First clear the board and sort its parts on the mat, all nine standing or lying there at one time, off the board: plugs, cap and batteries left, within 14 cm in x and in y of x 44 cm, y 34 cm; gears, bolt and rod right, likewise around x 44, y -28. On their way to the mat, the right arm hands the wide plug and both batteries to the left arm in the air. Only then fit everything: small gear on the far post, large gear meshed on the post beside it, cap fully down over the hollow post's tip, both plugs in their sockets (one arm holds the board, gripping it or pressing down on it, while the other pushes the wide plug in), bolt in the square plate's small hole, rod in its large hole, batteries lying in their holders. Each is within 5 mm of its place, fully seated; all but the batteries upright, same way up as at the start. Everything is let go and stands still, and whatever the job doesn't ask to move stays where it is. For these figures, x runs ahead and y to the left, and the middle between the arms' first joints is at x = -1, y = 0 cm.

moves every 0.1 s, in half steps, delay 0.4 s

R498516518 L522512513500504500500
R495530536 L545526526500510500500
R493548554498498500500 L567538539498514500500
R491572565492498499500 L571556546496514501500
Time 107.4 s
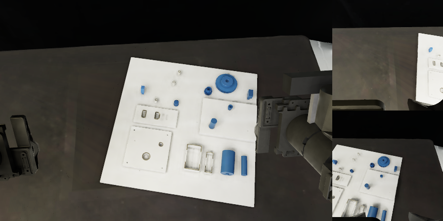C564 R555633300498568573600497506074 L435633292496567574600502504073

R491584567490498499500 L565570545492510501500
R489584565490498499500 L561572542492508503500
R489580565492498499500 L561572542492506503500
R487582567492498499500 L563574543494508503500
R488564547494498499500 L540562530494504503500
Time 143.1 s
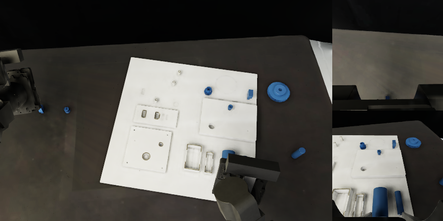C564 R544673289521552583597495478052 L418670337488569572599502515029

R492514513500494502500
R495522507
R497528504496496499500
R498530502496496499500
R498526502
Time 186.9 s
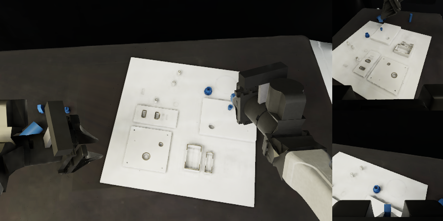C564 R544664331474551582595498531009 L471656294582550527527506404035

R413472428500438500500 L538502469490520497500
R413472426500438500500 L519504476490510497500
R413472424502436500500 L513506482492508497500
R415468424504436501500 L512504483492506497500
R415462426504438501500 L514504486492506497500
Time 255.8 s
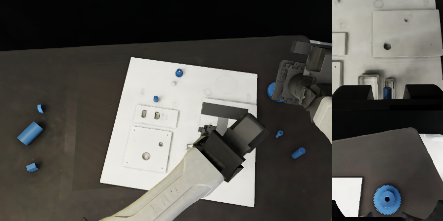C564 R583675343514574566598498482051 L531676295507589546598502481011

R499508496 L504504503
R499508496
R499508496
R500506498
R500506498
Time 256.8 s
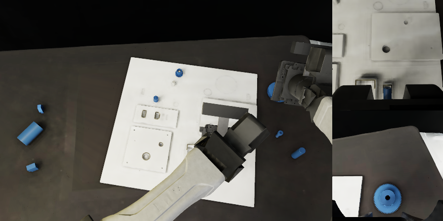C564 R583675342514574565598498482051 L533678297507588548598501483011

hold
hold
R500504500
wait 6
R504500519 L500502502
R507498537 L498506502
R507496537 L498506502
R509490542 L498510502
R507486537 L498512502
R509486542 L498514502
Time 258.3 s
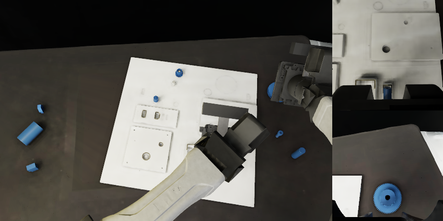C564 R583678343513576564598498482051 L533678297507588548598501483011

R506494529 L498518502
R504500517 L496522499
R504500513 L494524499
R504498513 L494526499
R503500510 L494526499
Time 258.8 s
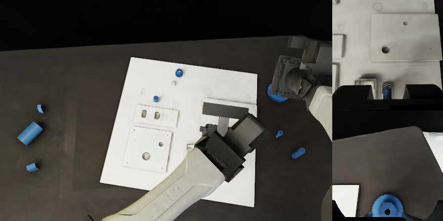C564 R584680349513576564598498482051 L533678297508587548598501483011

R503498510506500499500 L496524499
R503498510506500499500 L494522499
R503502508506500499500 L494518499
R503504508506500499500 L494518499
R503504510506500499500 L494518499
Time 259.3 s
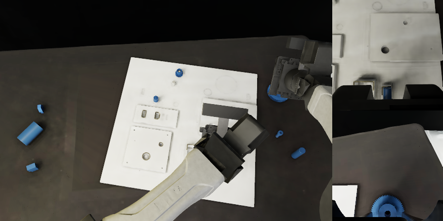C564 R584681349513577563598498482051 L533679297508587548598501483011

R504498513508500499500 L494518497
R504496515508500497500 L494514499
R504496513508500497500 L496510499
R504494513508500499500 L498504502
R505494511506500499500
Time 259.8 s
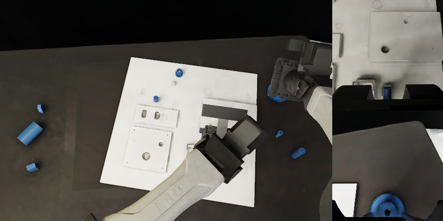C564 R584682348513577562598498482051 L533680297508587548598501483011

R503494510
R501496506
hold
hold
hold
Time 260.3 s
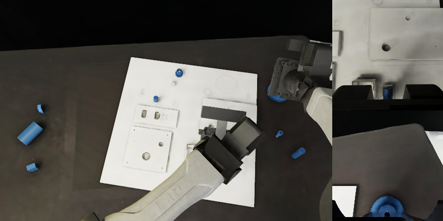C564 R585682350514575565598498482051 L533682297507588548598501483011

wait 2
L500500500
hold
L500498500
L500496500500502500514
L500496500500502500512
R500500498500500500470 L500492500500502500509
R500500498500500500470 L500488498
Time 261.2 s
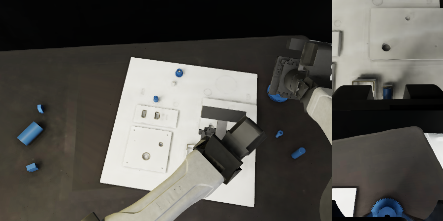C564 R585682350514575565598498482051 L533682297507588548598501483011

R500482500500500500483 L500468498
R500464498500500500493 L500450498
R478434499500496500493 L484414500
R457404502502492500493 L466386501498504502500
R430404507504486499490 L434404497496508503530
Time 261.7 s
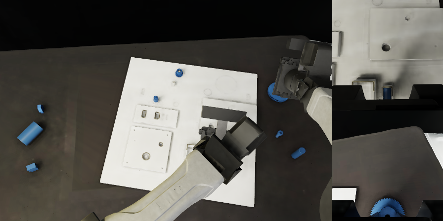C564 R585682350514575565598498482029 L533682297507588548598502482022

R408410508508482499490 L406420497496510503530
R390420505510480499490 L388436495496510501518
R415426503510484499490 L416446495496510497500
R425428504510486499490 L433452501501514494500
R425430502510486499490 L443458504503516490500
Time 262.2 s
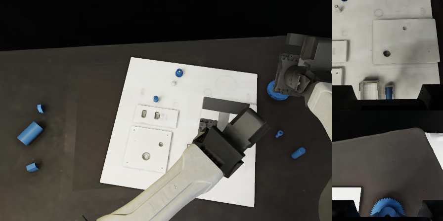C564 R580678350511576564599498486029 L528673299507588548598503480054

R415430503512486500490 L429460503503518490500
R429428505512488500490 L447454507504514488500
R419426505514486502490 L446450515508514487500
R418424507514486502490 L444452515508516487500
R410422510516484502490 L430458509506518489500
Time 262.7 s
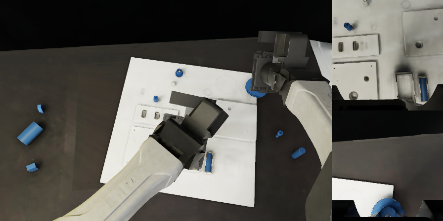C564 R566677351504576564600498496029 L511673298505590543597506476053

R426420510516488502490 L446458509506514489500
R420420511516486502490 L444458511508514489500
R418422511516486502490 L444460509508516489500
R408424512516486502490 L430460507505518491500
R422432508514488502490 L444460509507514491500
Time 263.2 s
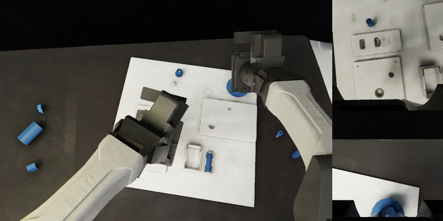C564 R550676351497576565600498508029 L494672300507591541596506471053

R420438507510488501490 L442460510507516491500
R421446505508488501490 L441462506507518491500
R410450508508486501490 L431464505507520491500
R429468505506490501490 L443464504507516493500
R424486496500488500490 L443462506507516493500
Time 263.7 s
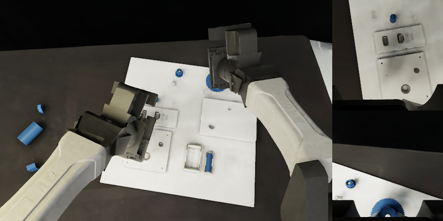C564 R535671352489573568598498518029 L480672302510591540594505466053

R424494494498488500490 L443464506507518493500
R417488499500486500490 L431466505507520493500
R432482499502488500490 L441466500507514493500
R442490496502490500490 L439466500507516495500
R456502496500494500490 L441466500507518495500
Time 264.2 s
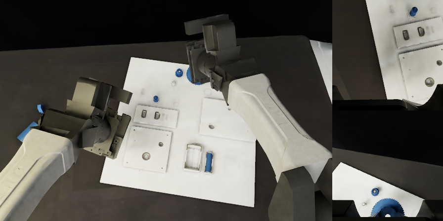C564 R522665354483569570597498526029 L467673304513591538591503460053

R458514498500494500490 L431466501505520495500
R466510499 L444466497505516495500
R470504500 L440468496503516494500
R473498502506496501490 L440470494501518496500
R479502505508498501490 L430472497501520496500
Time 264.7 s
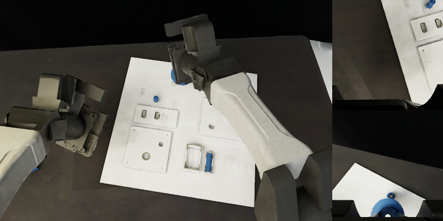C564 R513667354479570568595498532029 L452673306516591538589503455053

R481504506506498501490 L444472497501514496500
R482514502 L442478498499516496500
R484520500 L442486496495518495500
R484524498 L432488497493518495500
R484520498 L444486493495514495500
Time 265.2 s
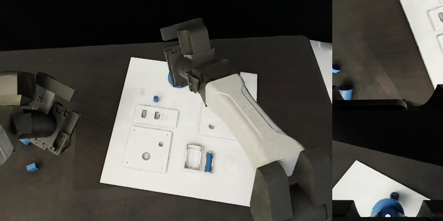C564 R511670354478570568595498533029 L436671308518590540587505450053

R484512500 L449484491495514495500
R482502500 L461484491495516493500
R484500500 L462484495495516493500
R484500500 L465486491495512493500
R484500498 L469484488495510493500
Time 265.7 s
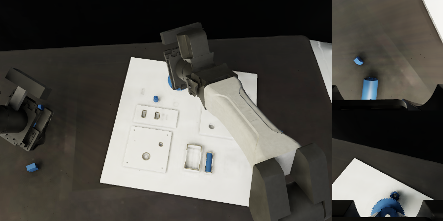C564 R511673354478570568595498533029 L423672309519591538584505446053

R486500498 L482482487495510493500
R490500499 L489486488497508494500
L495492489497506494500
L497496490497504494500
L495500489497504494500
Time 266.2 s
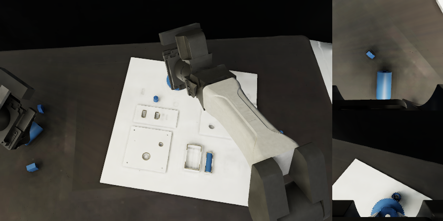C564 R510673355477569568594498533029 L414672310521591536581504441053

R504500501 L495500491497504494500
L497498492497504494500
L499492492499502494500
L503488494499502494500
L505484495499500494500
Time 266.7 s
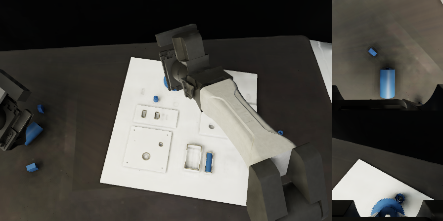C564 R508673354476569569594498534029 L411674310522591534579504439053

L505484495499500494500
L505484495499500494500
L503486494
L503488494
L503494494
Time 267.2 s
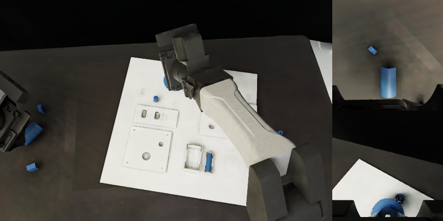C564 R508673354476569569594498534029 L411675309523591534578503438053

L503496496
L502496498
L500496502
L500496502
L500496502
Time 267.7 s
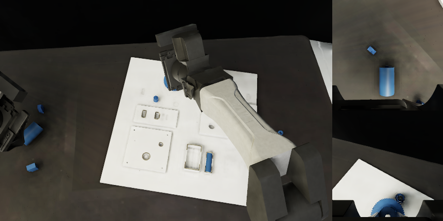C564 R508673354477569569594498534029 L412674308525591533579500438053

L500496502
L500498502
L500498502
L500496502
L500498502
hold
R500502500 L510498517
R500508500 L520498533
R500512500 L524504546502502500500
R500512502 L532520545
R497508504 L531532524492500499500
R497508506 L521542507490498499500
R497510506 L510544501494496499500
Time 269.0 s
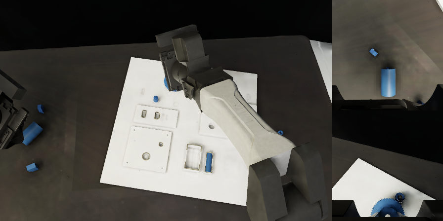C564 R509674354477569568594498534029 L412671313524590536578504438053

R497510506 L502536500496496499500
R497510506 L502544500496496499500
R497510506 L502550500494496499500
R497512506 L502554498494496499500
R497512506 L502550498494496499500
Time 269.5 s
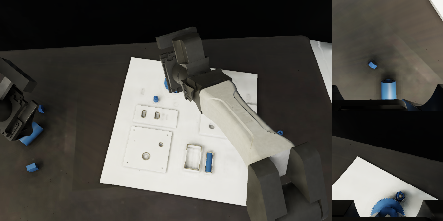C564 R509675354477569568594498534029 L415673316526590535577503436053

R497514506 L503550496494496499500
R497514508 L500548498496496501500
R497512510 L501550496496496501500
R497512510 L499552496496496499500
R497512510 L499546496496496499500
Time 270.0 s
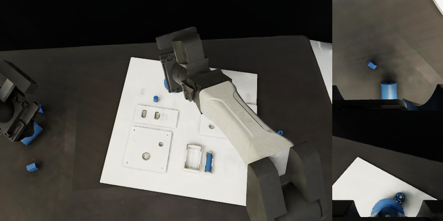C564 R508676354477569569594498534029 L415676316526590534577502436053

R497512508 L498538500496496501500
R497514506 L502536500
R497512506 L500536498496496499500
R497512504 L498534498496496499500
R500510502 L499536496494496499500
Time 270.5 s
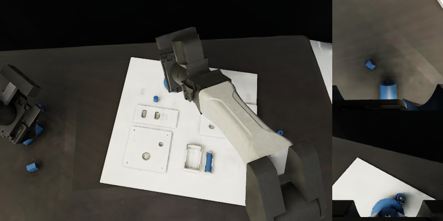C564 R508676355477568569594498534029 L415678315526590534577502436053

L503532496494496499500
R500490500 L501520496
R500488500 L498506498
R500490500 L498498502
R500494500 L497496504
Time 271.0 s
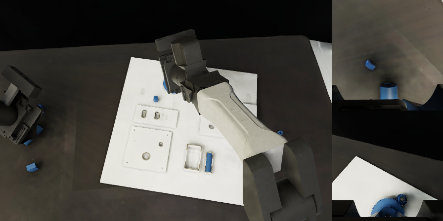C564 R508679355477569569594498534029 L416682315526591533577501436053

R500494500 L498496502
R500494500
R500494500
R500496500
R500496500
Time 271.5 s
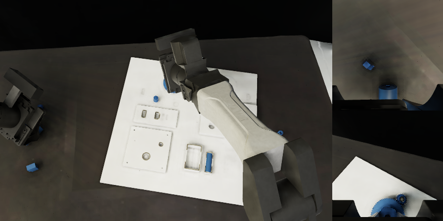C564 R508678355477569568594498534029 L416683315526591533578500437053

R500496500
R500496500
R500496500
R500496500
R500496500
R500500500502494502490
R500504500502490502490
R498508498500488500490
R498510500498488500490
R498512500496492499490
R498514500492496501490
R498518500490500501490
R498526500488502498490
R500530500488504498490
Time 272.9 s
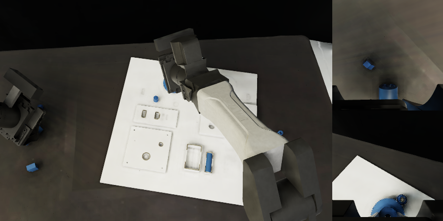C564 R508678355476569568593496537029 L415683315526591533578500438053

R498530500486506498490
R498526500490506501490
R498522498492506501490
R500520498496504501490
R500520500
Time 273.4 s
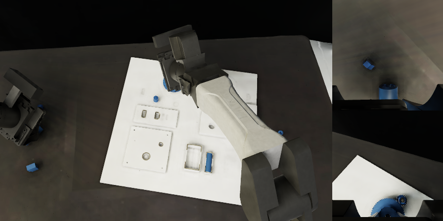C564 R508678355477573565593496537029 L415683315526591533578501438053

R500520500
R498520500
R498520500
R498518500
R500516502
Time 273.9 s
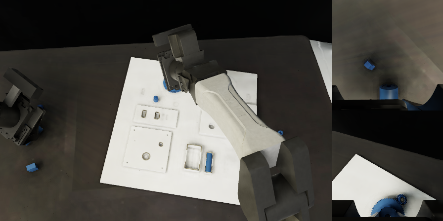C564 R508678355478574564593497536029 L415683315526591533578501438053

R500510502
R500504500
hold
hold
hold
R502500500
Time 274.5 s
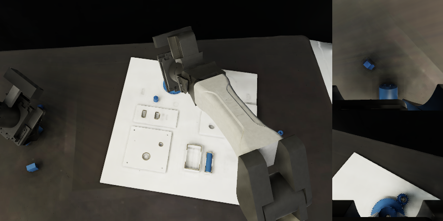C564 R508680355478575563594498535029 L415683315526591533578500438053

R502498500
hold
R500496500500500500515
R500494500500500500515
R500492500500500500512 L500500500500500500470
R500488500 L500500500500500500470
R500468498 L502478498500500500483
R502448498 L504458499500500500494
R524442483498504500500 L533452496502496500494
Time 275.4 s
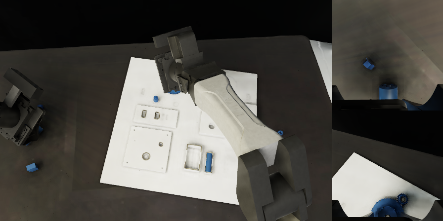C564 R508680355479575563594498534044 L415683315526591533578500438046

R547444466496510499500 L560452490502492500494
R563446452492512499500 L579456484500490500504
R584442447494516499500 L590468478500488500500
R591436452498518500500 L586482473498482500500
R596442448500520500500 L582494473498480500500
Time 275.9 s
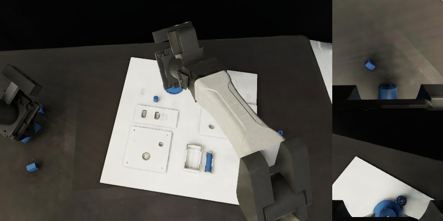C564 R508678355479575562594498534041 L418678316525591533579501438029

R574450461502516500500 L558496488502480500500
R570458461502516500500 L559492498508480501500
R570460459504516503500 L563488500510480501500
R579460450502518502500 L575486498510480499500
R567454467508516503500 L564486503510482499500
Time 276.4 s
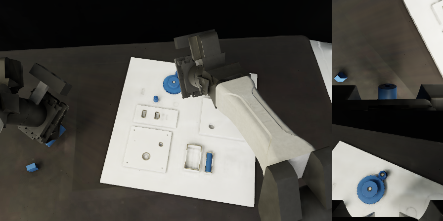C564 R523675345487580558597498524041 L437674310524592530581498441029

R568448473510516501500 L564488501510482499500
R569452467508516501500 L564490501510478499500
R576456460506516501500 L573490496508478499500
R567458469508514501500 L563490498508482499500
R569462465508514501491 L565488499508482497500
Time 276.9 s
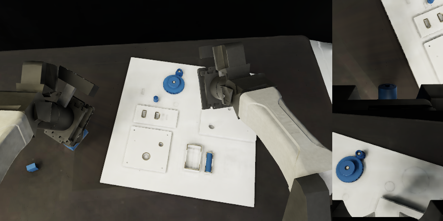C564 R536675336493583555599499514041 L451672309521592532584499446029

R570464459506514501491 L565488499510480499500
R577466454504516501495 L575486498510478499500
R563464466506514501506 L566484503510482497500
R564466462504512501500 L568482505511480495500
R565470452502512500500 L569478509513478496500
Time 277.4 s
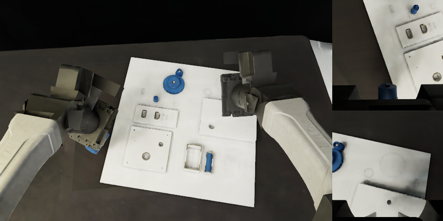C564 R547674329498585553600499506032 L464672306518593532588500452029

R574474441500514500500 L579476511513478496500
R563474448500512500500 L569482509510482497500
R560476447500510500500 L572490504506482497500
R558478445498508500500 L569502499502480498500
R565480438496508499500 L573510496498478500500
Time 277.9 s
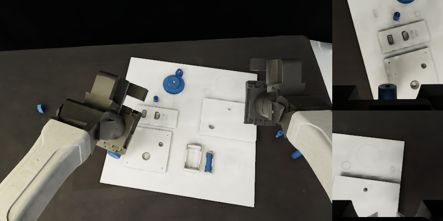C564 R562673322505586552600498493032 L480670304515592536591501459029

R554480447 L560518490496482501500
R532490458 L560518486494482503500
R510502467500496500500 L561518484493480505500
R503512474 L572514487494478503500
R504506482504496501500 L558516486494482503500
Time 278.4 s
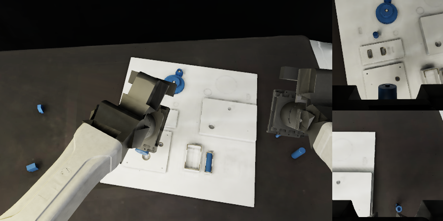C564 R575672315511587549598497482032 L497665304515589542594500465029

R505494495508496501500 L559518482494482503500
R506484503510496499500 L551520483493480505500
R505482505512496500500 L554522487493482505500
R504482503510496499500 L549522484493484505500
R504482503510496499500 L532536486493486505500
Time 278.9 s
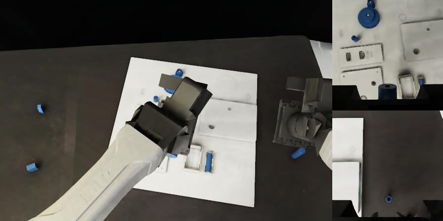C564 R576676310511589544598497481032 L512664302513590543596500472029

R504482501508496501500 L516544488493488507500
R502482502508496501500 L505550493493490507500
R499488504506496501500 L506548497495492505500
R496496501 L504544499496494503500
R496504497 L504542499497494504500
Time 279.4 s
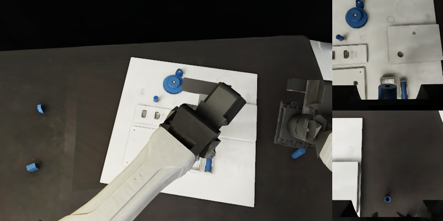C564 R577676310512588546598496482032 L522664300511590543598499478029

R497504496 L502546500497496504500
R496504497 L502552500
L502554500
L502552502
L505546505
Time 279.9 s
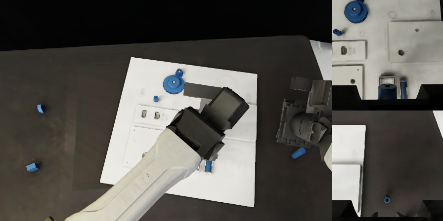C564 R577674310511586549599497483032 L523667300508590542598500480029

L507542505
L507540505
L505540505
L505540505
L503536504
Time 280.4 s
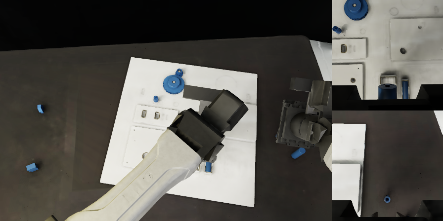C564 R577674310511587549599497483032 L522668299507591542598501481029

L504524503
L504506503
L504496503
L502494502
L500494500
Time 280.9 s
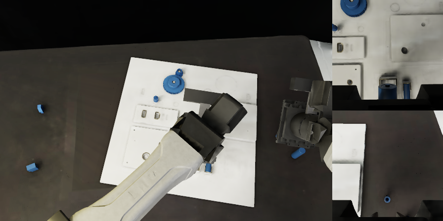C564 R577674310511587549599497483032 L522674299506591540598502481029

L498494500
L498494500
L498494500
L498494500
L498494500
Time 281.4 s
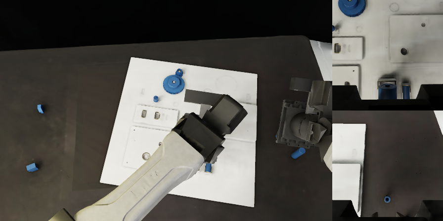C564 R577674310511587549599497483032 L523674300506591541598502482029

L498494500
L498494500
R504500517 L496500497
R506500533 L494502497
R507508541 L494508497
R507520541 L496510499
R503522523 L498506502
R502524516 L501504504
R502520514 L501506504
R502518516 L501504506
R502522514 L501508506
R501526510 L501512504
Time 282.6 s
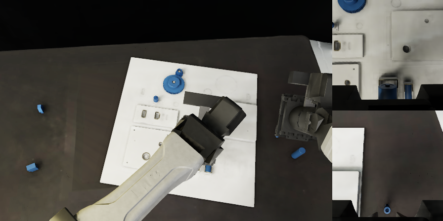C564 R578676315510587548599497483032 L522676299505591540598503482029

R501528506 L501516504
R500534502 L501518504
R500532498 L502520502
R500530500 L502522502
R500524502 L500518500
